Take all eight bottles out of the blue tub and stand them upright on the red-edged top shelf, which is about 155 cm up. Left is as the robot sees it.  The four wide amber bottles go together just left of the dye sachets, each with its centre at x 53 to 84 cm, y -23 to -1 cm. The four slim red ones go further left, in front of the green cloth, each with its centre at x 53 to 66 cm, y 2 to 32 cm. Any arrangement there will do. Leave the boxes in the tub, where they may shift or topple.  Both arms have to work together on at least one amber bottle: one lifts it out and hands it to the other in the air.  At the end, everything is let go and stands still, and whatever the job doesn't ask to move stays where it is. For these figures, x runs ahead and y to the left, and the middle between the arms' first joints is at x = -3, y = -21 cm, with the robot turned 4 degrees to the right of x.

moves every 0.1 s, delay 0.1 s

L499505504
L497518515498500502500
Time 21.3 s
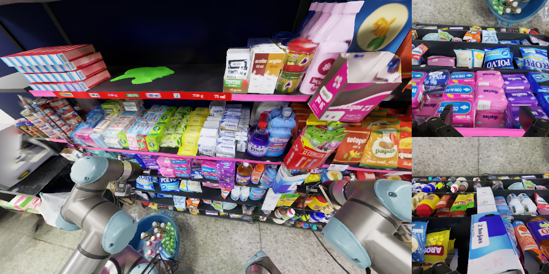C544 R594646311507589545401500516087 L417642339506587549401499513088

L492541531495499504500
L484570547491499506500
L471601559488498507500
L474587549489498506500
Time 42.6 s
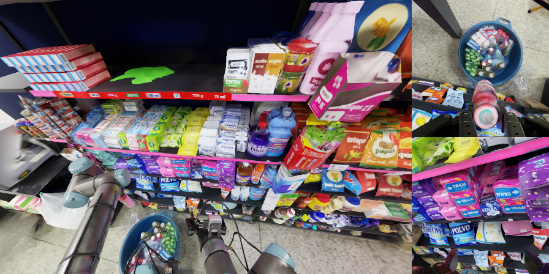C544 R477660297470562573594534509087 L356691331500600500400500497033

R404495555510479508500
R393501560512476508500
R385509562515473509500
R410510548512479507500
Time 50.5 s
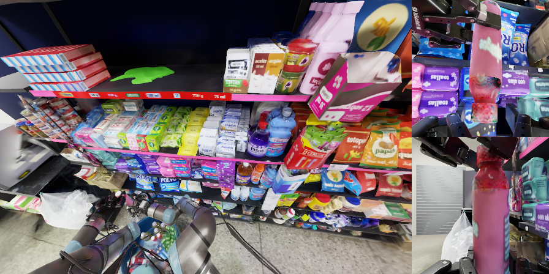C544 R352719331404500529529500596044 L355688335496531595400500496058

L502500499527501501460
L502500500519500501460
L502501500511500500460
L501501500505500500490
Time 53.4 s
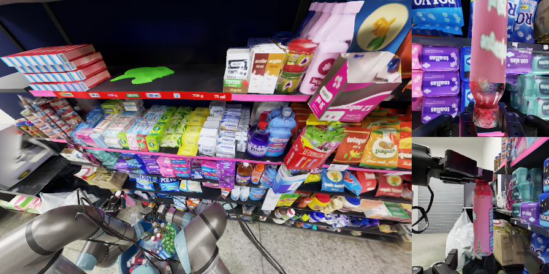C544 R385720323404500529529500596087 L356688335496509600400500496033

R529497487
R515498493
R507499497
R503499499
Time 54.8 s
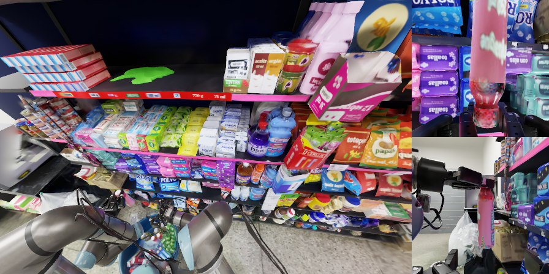C544 R392719320404500529529500596087 L354687337496509600400500496033

L474473535
L471466540
L468457544
L466447547
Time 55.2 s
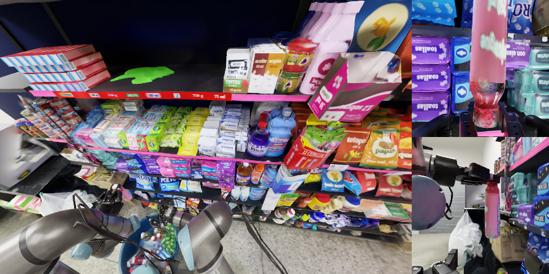C544 R392719320404500529529500596087 L348681346496509600400500496033

L465437549
L466425550500499500490
L468414549
L471402546
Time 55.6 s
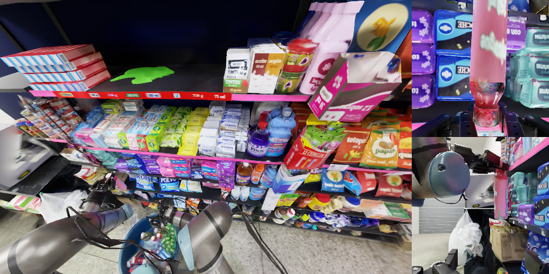C544 R392719320404500529529500596087 L339666358496509599400500496033

L475390541
L480379535500499500490
L486370527
L492397517
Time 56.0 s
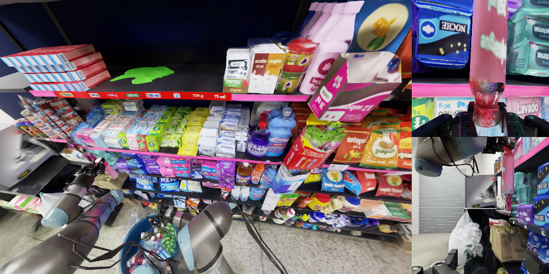C544 R392719320404500529529500596087 L333640368495509599400500495033

L497392510
L503386502501499500490
L510372494
L510396492
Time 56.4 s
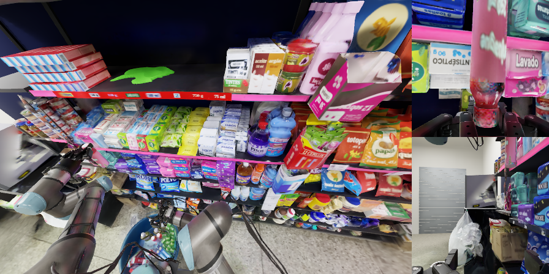C544 R392719320404500529529500596087 L332614370494509599400500494033

L516390484
L522386475500499500490
L530376464
L526400468
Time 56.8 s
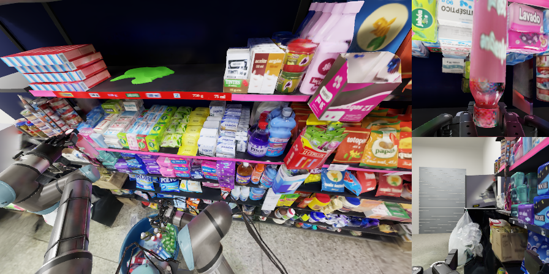C544 R392719320404500529529500596087 L336587367494509599400500494033

L531398460
L537399452
L543394441500499500490
L536417451
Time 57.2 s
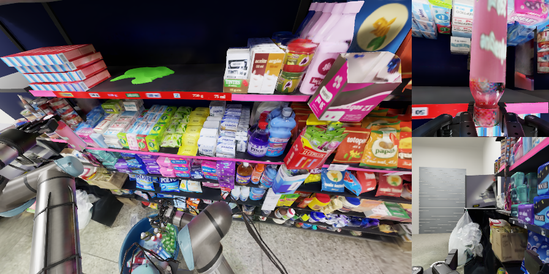C544 R392719320404500529529500596087 L343562357493509599400500493033

L540418444
L543422440
L547422432
L550424427
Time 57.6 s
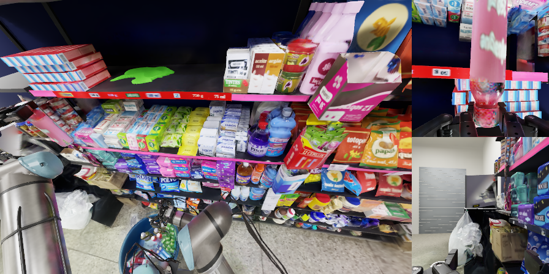C544 R392719320404500529529500596087 L353542343493509599400500493033

L550431426501499501490
L548440429
L543450435
L537460444
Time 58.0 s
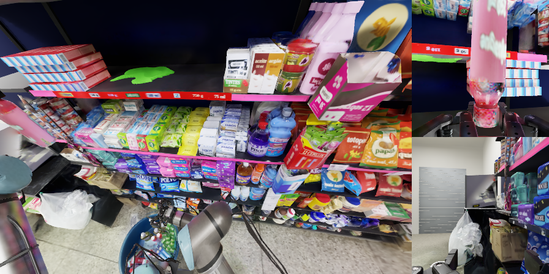C544 R392719320404500529529500596087 L365526326492509599400500492033

L530470454
L522479467
L515487478
L509492487
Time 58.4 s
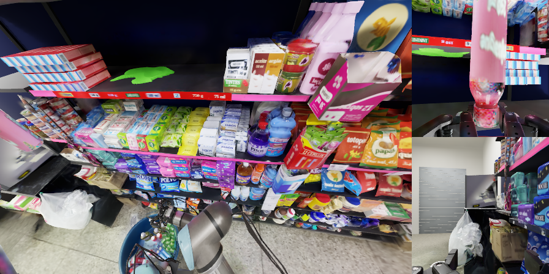C544 R392719320404500529529500596087 L371519316492508599400500492033

L505495493
L503497496
L502498498
L501499498
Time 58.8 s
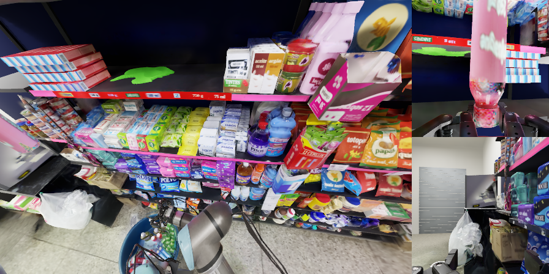C544 R392719320404500529529500596087 L372518315492508599400500492033

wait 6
L500499504
L500497515499501500490
L501494531499502500490
L503490552499504500490
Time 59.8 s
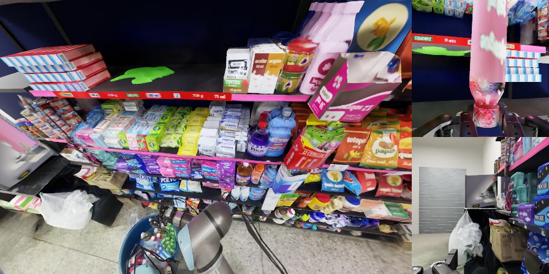C544 R392719320404500529529500596087 L373517316492508599400499492033

L510487572499506501490
L520485591499507501490
L535483607499508501490
L553483618499509502490
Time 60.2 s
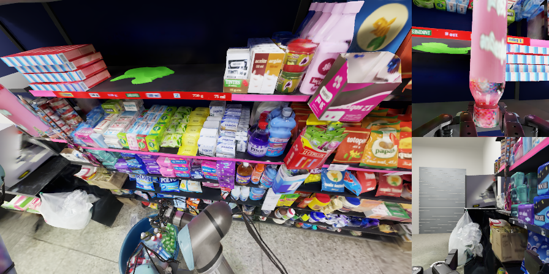C544 R392719320404500529529500596087 L375514333497509600400499497033

L547487593499507501490
L563488595499507502490
L579489594500508502490
L597489595500508502490
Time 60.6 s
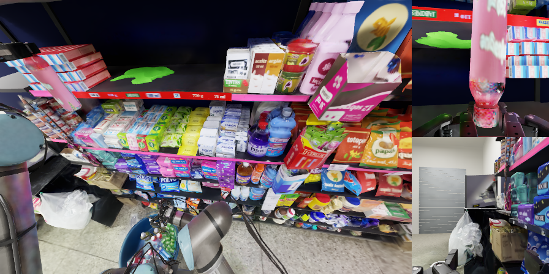C544 R392719320404500529529500596087 L386511355503510599400498503033

L582492574500507501490
L591493568500507501490
L595494559500506501490
L598496552501506501490
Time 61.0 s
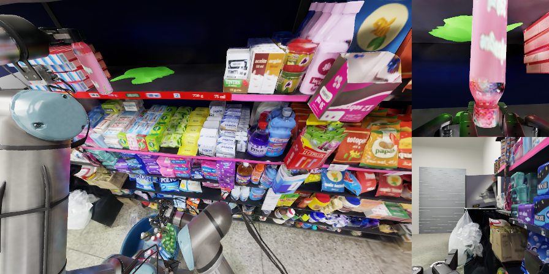C544 R392719320404500529529500596087 L409508377509510599401496510033

L593497542501506501490
L575498530501504501490
L551499519500503501490
L531499511
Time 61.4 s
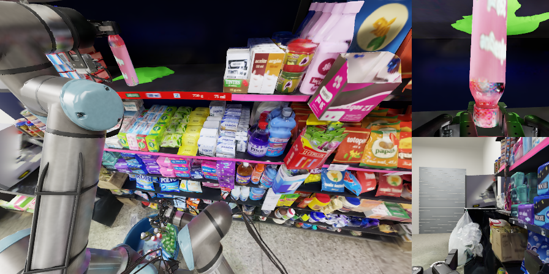C544 R392719320404500529529500596087 L429508386513509599401495514033

L516500506
L508500503
L504501502
L503501501
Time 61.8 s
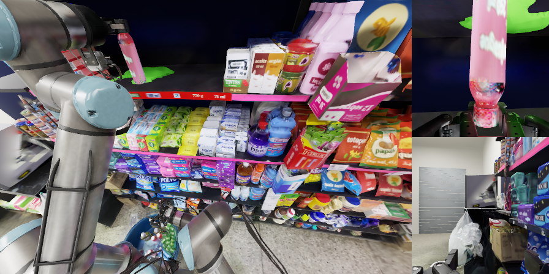C544 R392719320404500529529500596087 L433507388514509599401495515033

L502501501
hold
hold
hold
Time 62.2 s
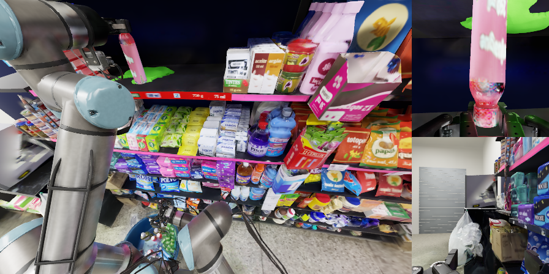C544 R392719320404500529529500596087 L434508388514510599401495515033

hold
L499506500
L499512500
L499517499
L499519499
L499517499
L499514499
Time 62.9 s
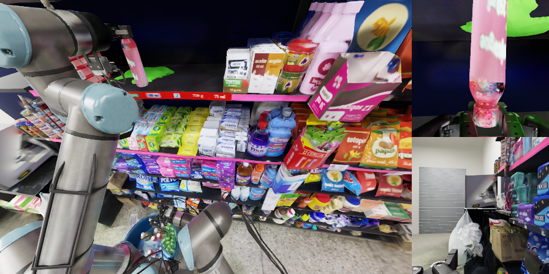C544 R392719320404500529529500596087 L434512388514510599401495515033

L499510499
L499507499
L499505499
L499503499
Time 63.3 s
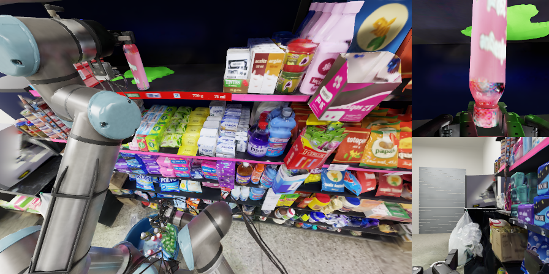C544 R392719320404500529529500596087 L434514388514510599401495515033

L499501499501500499523
L499501498501500500523
L499501499500500500523
L500501499500500500523
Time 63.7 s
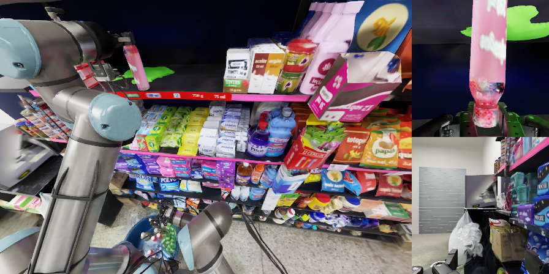C544 R392719320404500529529500596087 L434514388514509599401495515034

L499500494500500500522
L498499488500500500507
L497498482
L497498479
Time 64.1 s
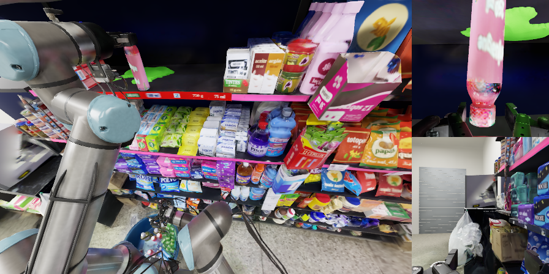C544 R392719320404500529529500596087 L433514386514509599401495515056

L497498478
L497498478
L498498479
L498498481
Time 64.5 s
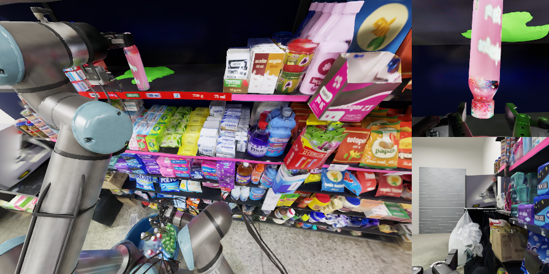C544 R392719320404500529529500596087 L432514381514509599401495515056

L498498483
L498498485
L498495485
L498491485
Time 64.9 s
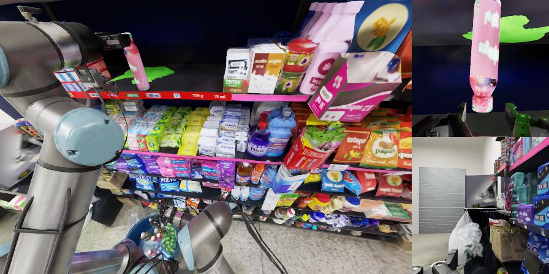C544 R392719320404500529529500596087 L432513376514509599401495515056

L498487484
L498484483
L498483483
L498487487
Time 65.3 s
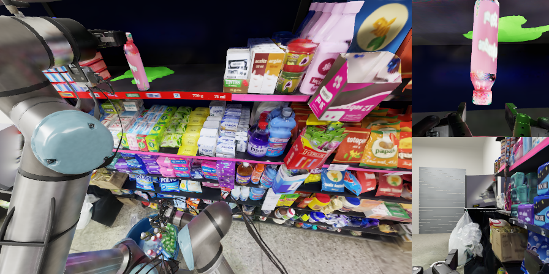C544 R392719320404500529529500596087 L431511373514509599401495515056

L499490491
L499494495
L499496497
L500497499
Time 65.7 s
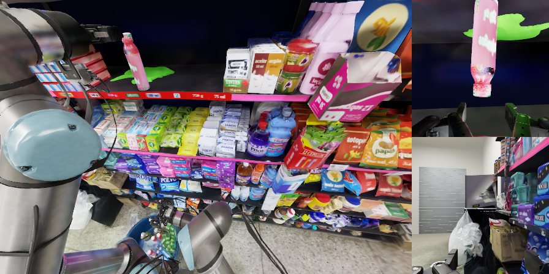C544 R392719320404500529529500596087 L431509371514509599401495515056

L500498499
hold
hold
hold
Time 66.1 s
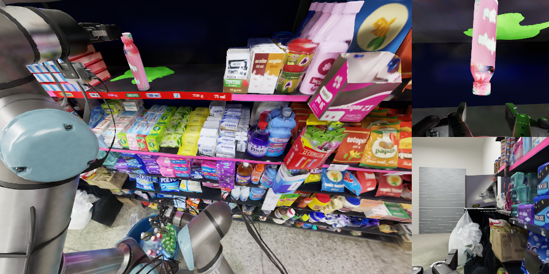C544 R392719320404500529529500596087 L431508370514509599401495515056

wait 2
L497504501
L490512504498498502500
L477526507496497505500
L461544509493494508500
L443564510490492510500
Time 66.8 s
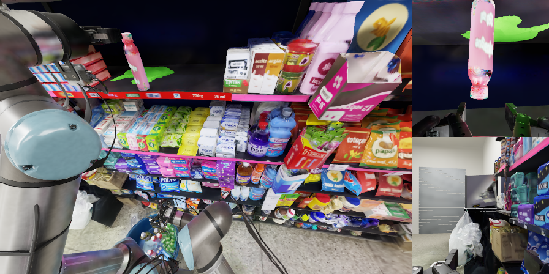C544 R392719320404500529529500596087 L428512372512511599401493513056

L425584508486490512500
L408604503483489513500
L424586500486491510500
L413600491483490509500
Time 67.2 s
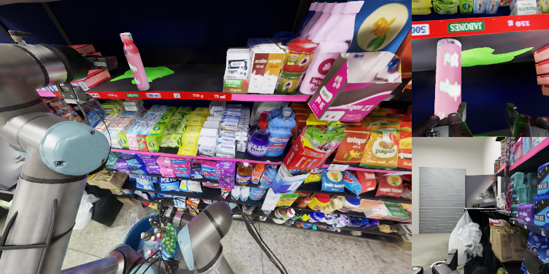C544 R392719320404500529529500596087 L410532374502524597401484506056

L403614479481489507500
L421594480484491505500
L409612467481490504500
L433584472486493502500
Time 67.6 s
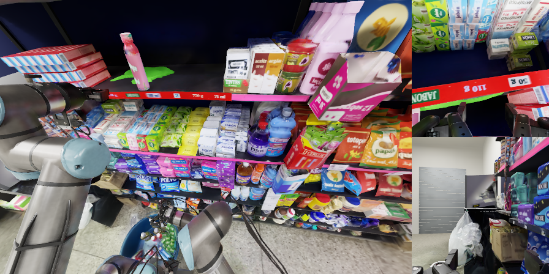C544 R392719320404500529529500596087 L390556371493537593402479501056

L420605457483491501500
L440580465488493500500
L428603447485491499500
L446580457488493498500
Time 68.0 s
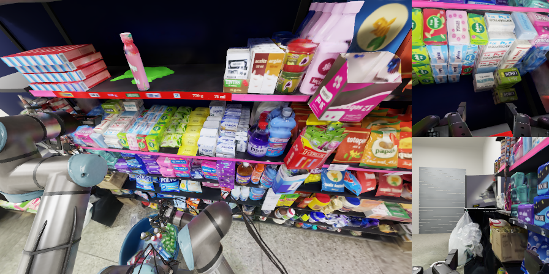C544 R392719320404500529529500596087 L372579362486548587402478497056

L436603438485491496500
L452579450489493497500
L446601431487491494500
L461577446490493495500
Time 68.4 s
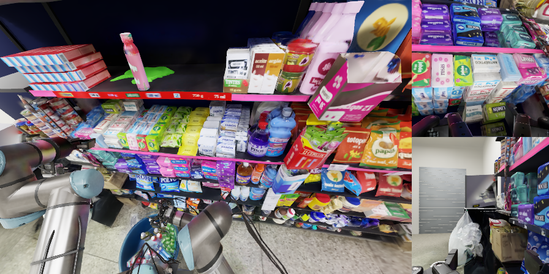C544 R392719320404500529529500596087 L358601349482558580402480493056

L458597428489491492500
L460610414488490490500
L469590428491492491500
L474598419491491490500
